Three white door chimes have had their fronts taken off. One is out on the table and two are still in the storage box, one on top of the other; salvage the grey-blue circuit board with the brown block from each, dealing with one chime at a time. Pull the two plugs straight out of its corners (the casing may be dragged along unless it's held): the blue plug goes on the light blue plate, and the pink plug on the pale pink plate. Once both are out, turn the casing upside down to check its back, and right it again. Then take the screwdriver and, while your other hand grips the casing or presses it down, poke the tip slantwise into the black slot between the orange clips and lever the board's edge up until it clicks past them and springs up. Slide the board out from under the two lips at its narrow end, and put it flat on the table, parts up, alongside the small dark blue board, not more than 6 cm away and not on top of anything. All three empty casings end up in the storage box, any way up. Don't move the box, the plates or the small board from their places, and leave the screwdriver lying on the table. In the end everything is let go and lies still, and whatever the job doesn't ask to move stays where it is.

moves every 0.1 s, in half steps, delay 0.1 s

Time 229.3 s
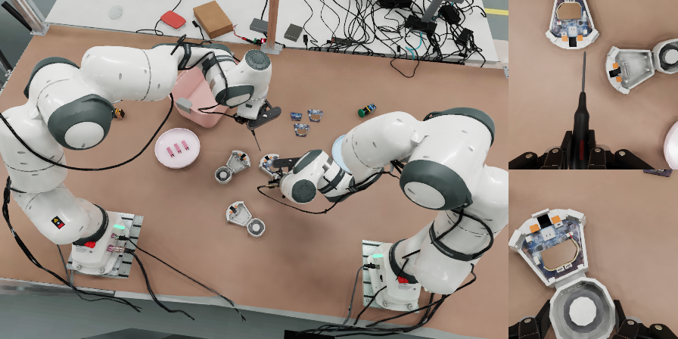C566 R537779359496589545600500509066e596624309 L503741403494599511414501449021e410628342

L530552517509496505490
L524546520507496505490
L522542522506496503490
L522538524508496503490
L520538524508496503490
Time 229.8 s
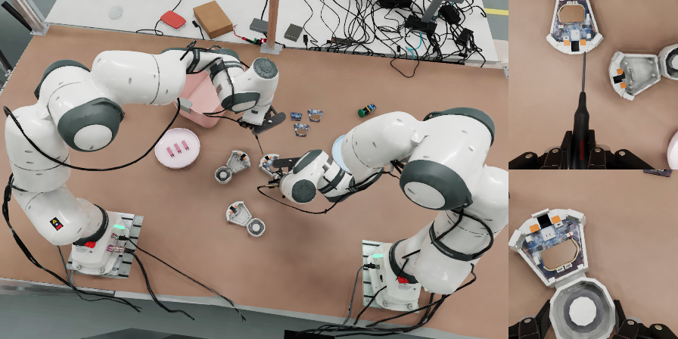C566 R537779359496589545600500509066e596624309 L505744401492599512414500449021e413630342

L520536524508496503490
L520536524506496503490
L520536524506496503490
L520536524506496503490
L520536520504498502490
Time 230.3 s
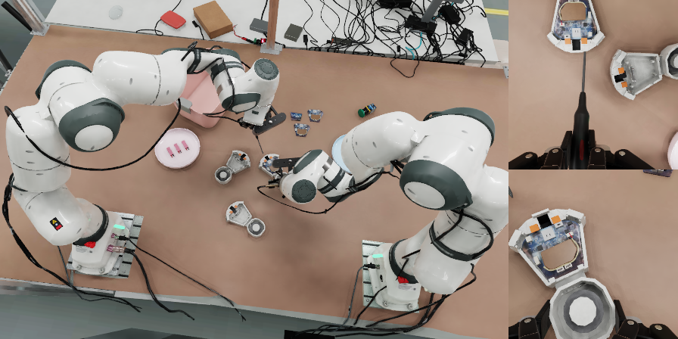C566 R537779359496589545600500509066e596624309 L506745402492599514415500448021e414631342

L515532513
L511522509
L505510506
hold
L498494500
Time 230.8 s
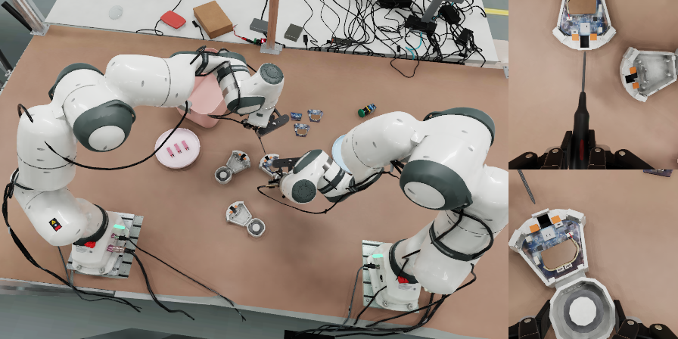C566 R537779359496589545600500509066e596624309 L508750404490598515415500447021e417635344

L496492496
L496494496
L494494497
L493494495
L493494495
L493494495
L493496495
L491498495
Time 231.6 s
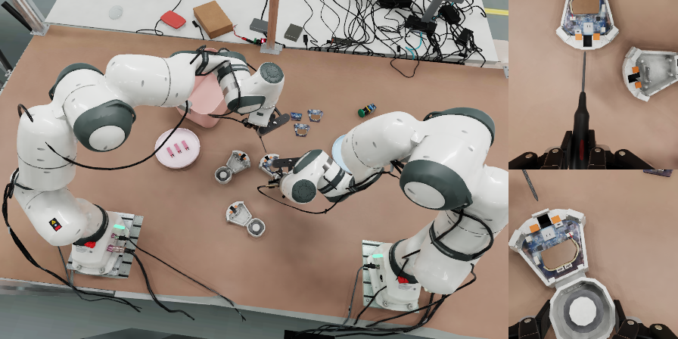C566 R537779359496589545600500509066e596624309 L509749405491598515415501447021e417635345

L491500495
L493502495
L496502496
hold
hold
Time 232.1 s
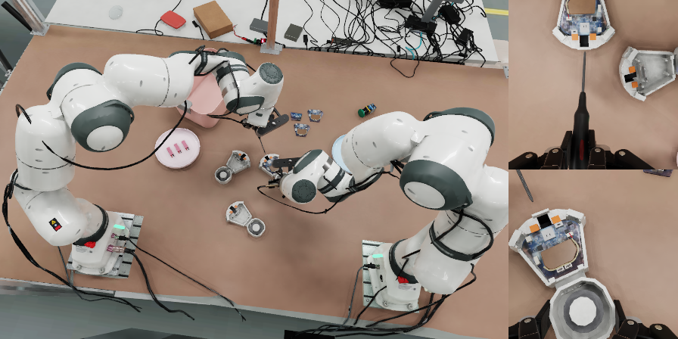C566 R537779359496589545600500509066e596624309 L508749404491598515415500447021e417634344

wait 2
L502500500500498500490
L502500498
L503500492502498500490
L505502487504496500490
L506504483506494499490
L506506481508494499490
L506508481506494499490
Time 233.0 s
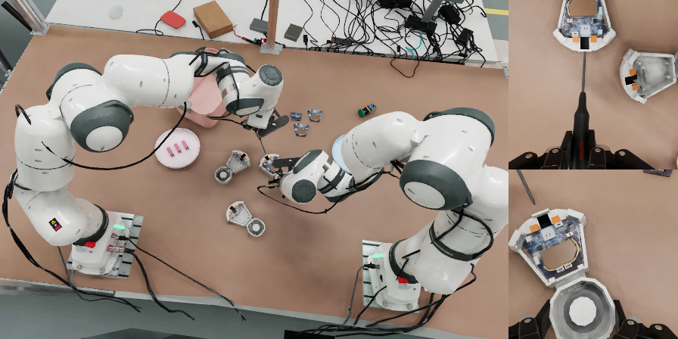C566 R537779359496589545600500509066e596624309 L508749403491598516416501446021e417634344

L504508484506496501490
L503508490504496502490
L501506494
L502504498
hold
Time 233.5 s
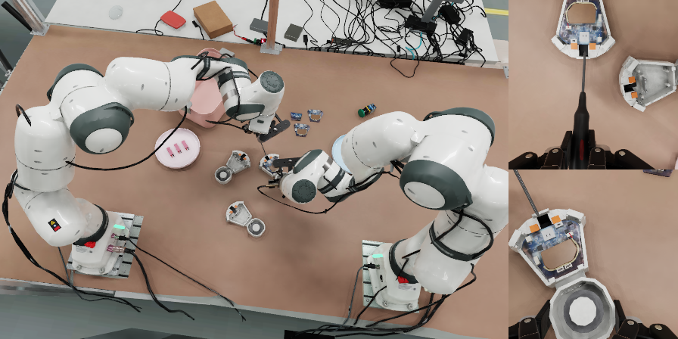C566 R537779359496589545600500509066e596624309 L509751401491598517416502445021e417634343

hold
hold
hold
L502504502
L502508502
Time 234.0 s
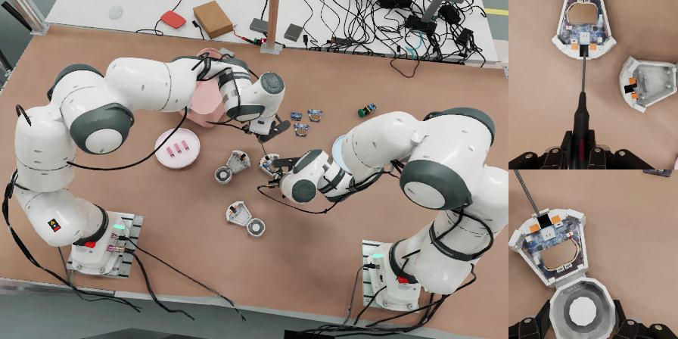C566 R537779359496589545600500509066e596624309 L509751400491598518417502445021e417634342

L502510502
L502514500
L502518500
L506522497
L508524497
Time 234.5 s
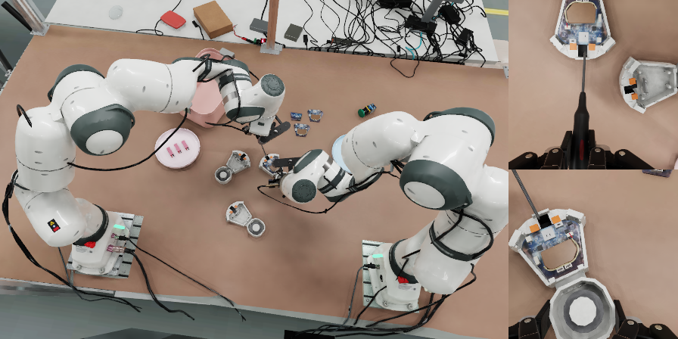C566 R537779359496589545600500509066e596624309 L509752400490598519417502444021e418634342

L512526495
L513528493
L515528493
L515528493
L514526495
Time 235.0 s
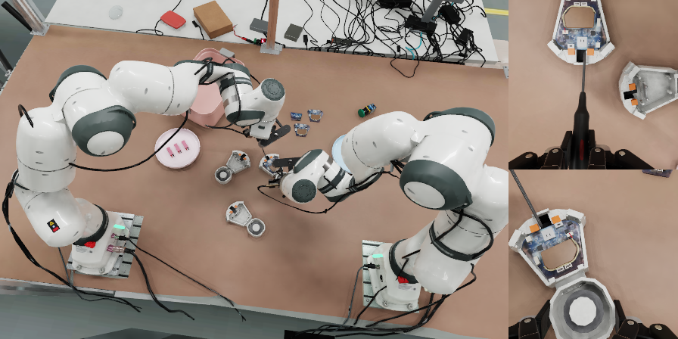C566 R537779359496589545600500509066e596624309 L510754398491598519417503444021e418634342

L512524497
L510520499
L508518501
L508516503
L508514503
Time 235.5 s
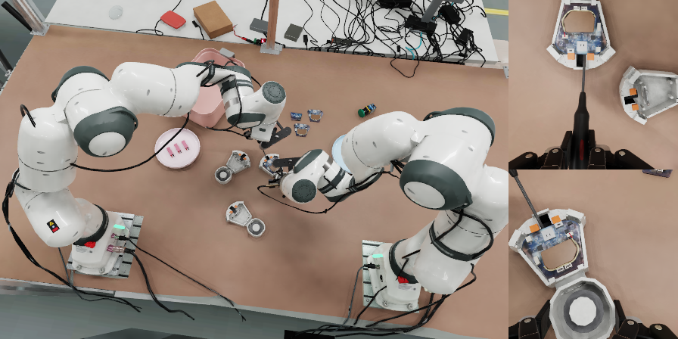C566 R537779359496589545600500509066e596624309 L510755397491598519417503444021e419635342

L508514503
L507512505496500498490
L505510508491500495490
L505508508489500493490
L503506510483500490490
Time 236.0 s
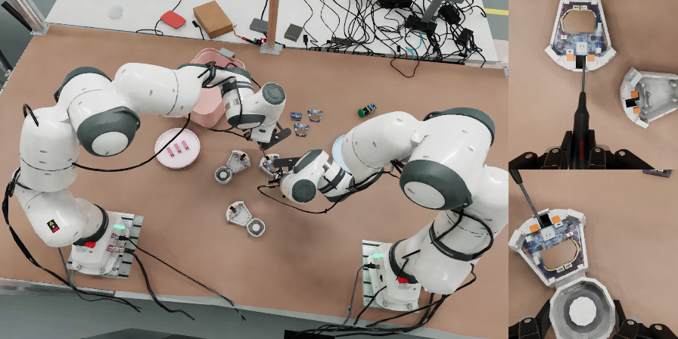C566 R537779359496589545600500509066e596624309 L510758397491598518417503444021e420636343

L503506508477502486490
L501508508474504484490
L501510506472504483490
L498510504472502483490
L498510502472502483490
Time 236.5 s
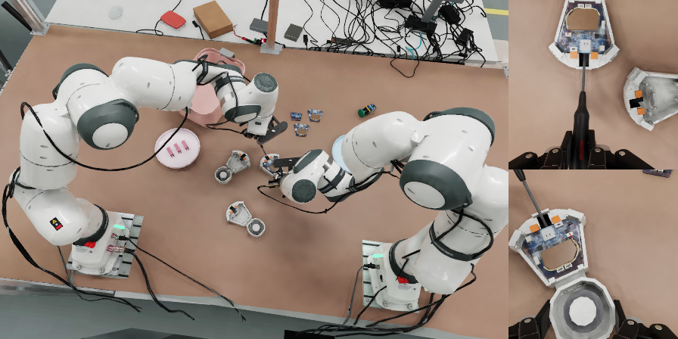C566 R537779359496589545600500509066e596624309 L510759400496599510418502443021e418637346

L498510502472504483490
L498510502474504482490
L500512502474504482490
L500512502474504482490
L500512500474504482490
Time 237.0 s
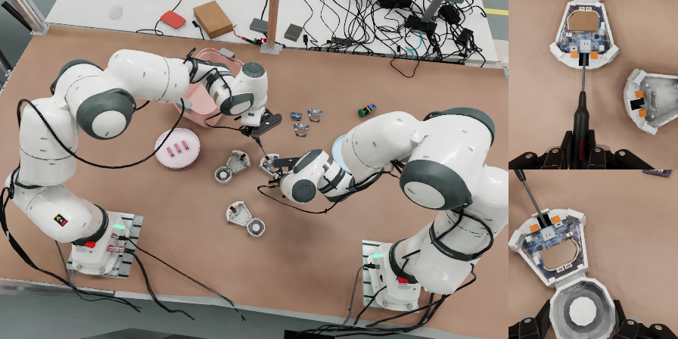C566 R537779359496589545600500509066e596624309 L508762402504600496418501443021e414639353

L500512502474504482490
L502514502474504482490
L502514502474504482490
L502510500481504486490
L502510500481504488490
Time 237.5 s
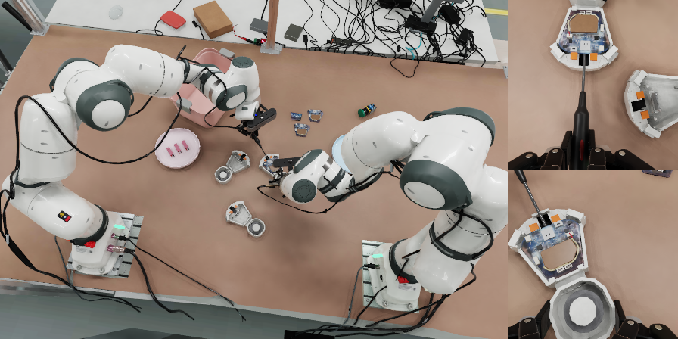C566 R537779359496589545600500509066e596624309 L507765403512598485418501442021e411641358

L502510500481504488490
L504510500481504486490
L504508500481504486490
L504506500483504488490
L506502499485504489490
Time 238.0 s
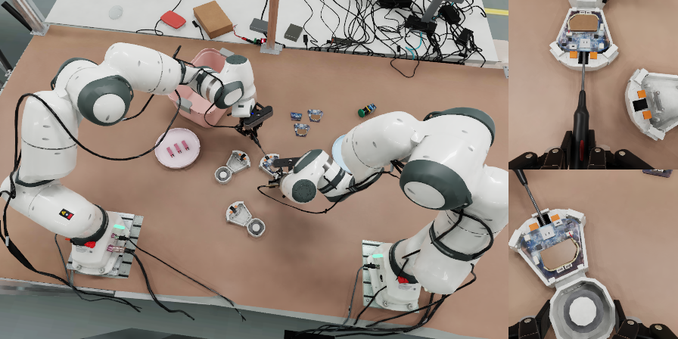C566 R537779359496589545600500509066e596624309 L507769404518596477419501442021e409644363

L508496497487504491490
L508490495489504493490
L510488495491504493490
L510486495491504493490
L510486495491504493490
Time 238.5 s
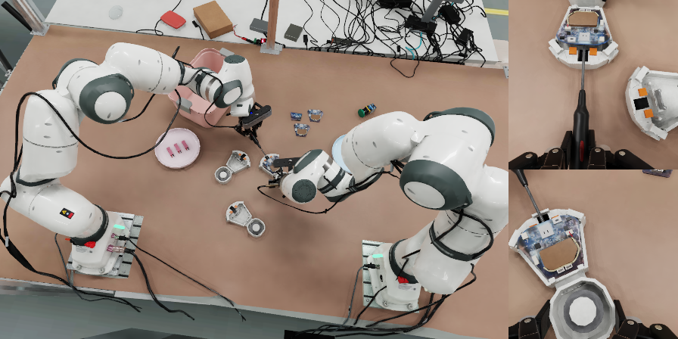C566 R537779359496589545600500509066e596624309 L506770404519595474418500442021e408646365

L510486495493504493490
L508488497495502494490
L506492495
L504496496
L502500496
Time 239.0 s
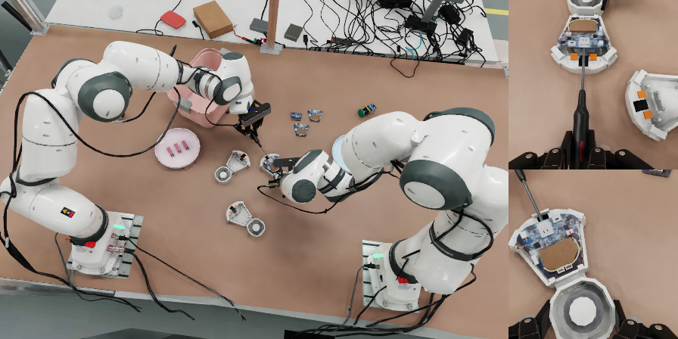C566 R537779359496589545600500509066e596624309 L507769404521593471418501443021e407646366

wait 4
L496498504
L495496509
L488492519
L481488530
L469480535
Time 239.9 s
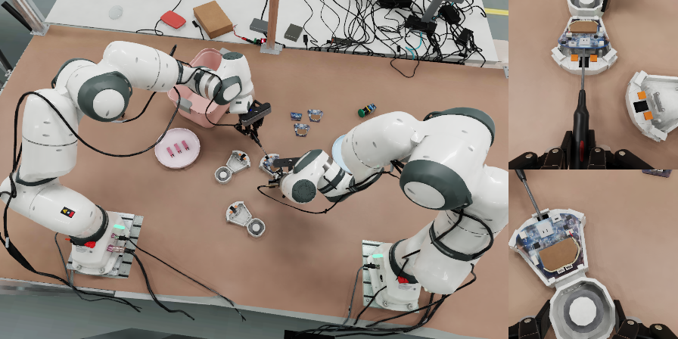C566 R537779359496589545600500509066e596624309 L507768404521593471418501443021e407646366

L459474538
L441466514
L425456489
R500500498500500500520 L398448443500500502490
R500500498500500500520 L372446404500498502490
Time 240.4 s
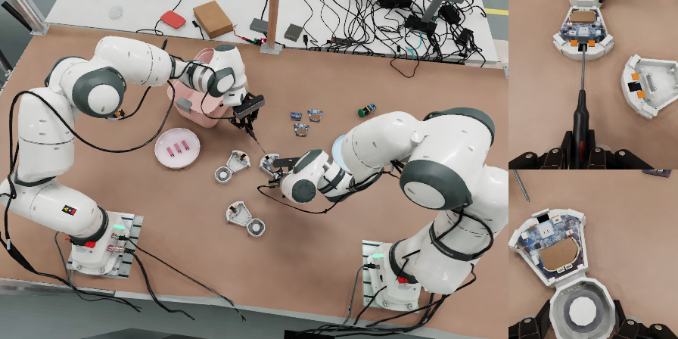C566 R537779359496589545600500509066e596624309 L502766410523593470418502443021e404646367

R500500498500500500520 L349454372500496502490
R500500502500500500514 L334466357502494504490
R495486511 L321480350504492504490
R493472515 L317492351507490505490
R492452519498494500500 L316504355507490505490
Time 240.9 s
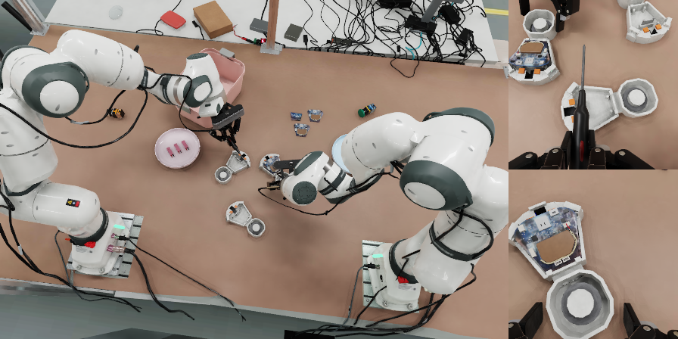C566 R538780357497590544600500508086e596624309 L483758387528588463419501442021e390627355

R488430521496488498500 L314512361507490505490
R485416530490480497500 L328532382507490505490
R485412536484476496500 L342548402507490507490
R486428542477470494500 L373564436505492508490
R484446546473464492500 L404574459503494506490
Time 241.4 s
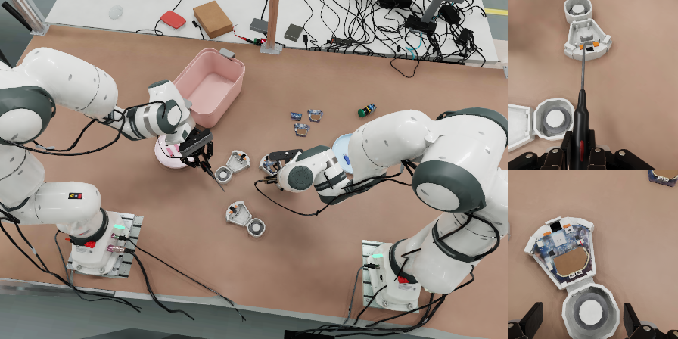C566 R535772360497593537599497514086e600621307 L460762362533585460422501438021e384615336

R480466546469462493500 L436568482502496504490
R474478549469460493500 L459562494
R469482557469460493500 L474556498
R462488562469460493500 L478554500
R457496560471464493500 L478548502
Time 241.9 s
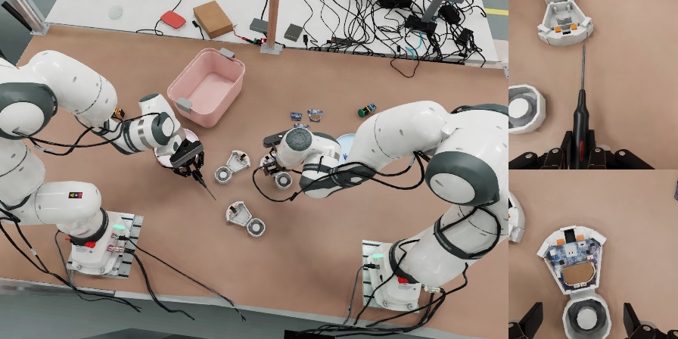C566 R534766365498599516594496535086e606621310 L453771358534585460423501437021e384617339

R455504558473468494500 L478540502
R457508550480476498500 L480532504
R462508544484480500500 L480526506505500506490
R469504535490486501500 L481520508505500506490
R477500528494492503500 L480516506505502506490
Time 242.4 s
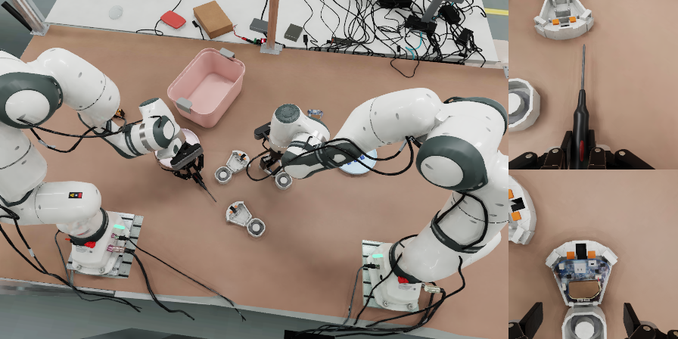C566 R530766371501600502587498550086e605625318 L453775358535585460424501435021e383619345

R480496526496494502500 L480516506505502506490
R484494524496496502500 L480516506505502506490
R486494525498496504500 L480516506505502506490
R486494525498496504500 L482514504505502506490
R490498523 L486510499502500504525
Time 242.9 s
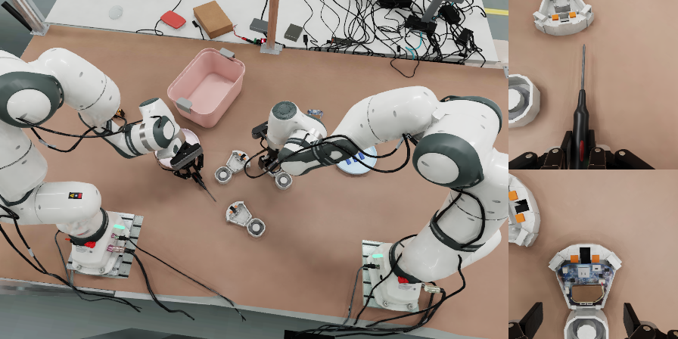C566 R529766371502600500586498551086e605626319 L452776359534585461423501436021e383620346

R493500515 L490506497502500504524
R495502507 L491502495500500502525
R496502500 L491500495500500502515
L494500497
L496498498
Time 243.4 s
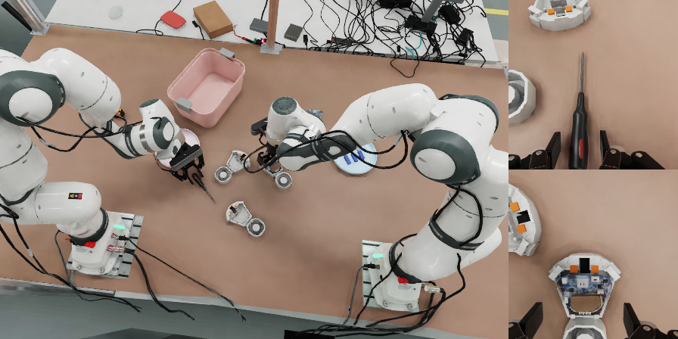C566 R527766374500600500585500552086e605627321 L451777359533586461423501436046e383620346

hold
R502498500
R504498500
R504498500
R504498500
R504498500
R504498500
R504498500
R504498500 L498486500
R504498500 L500474500
R504498500 L504454502502492504500
R504498500 L508436501503486506500
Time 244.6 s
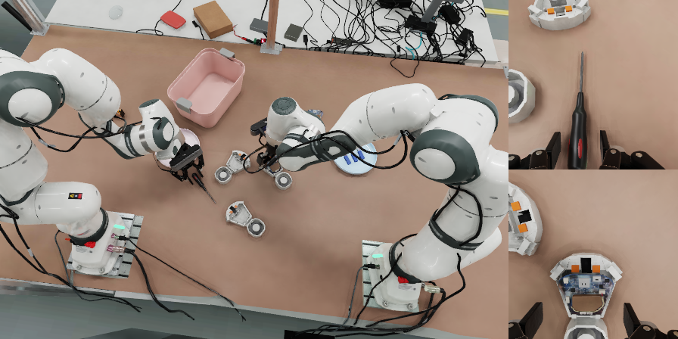C566 R527766374500600499585500552086e605627322 L451776359533586461423500436046e384619345

R504498500 L518426502503470510540
R502498500 L526424504503458512540
L537440505505444516540
L545458504506436520529
L555476505508428521516
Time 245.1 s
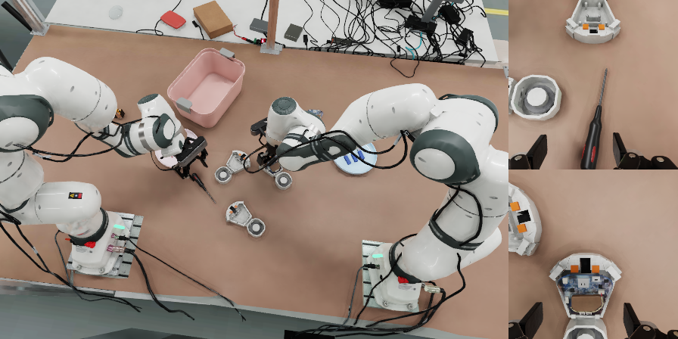C566 R527766374500600499585500552086e605627322 L455767360534589469437497422072e385614332

L561490506508424521500
L565498506508422519500
L563502508506422520500
L563508510504424520500
L565514512502422520500
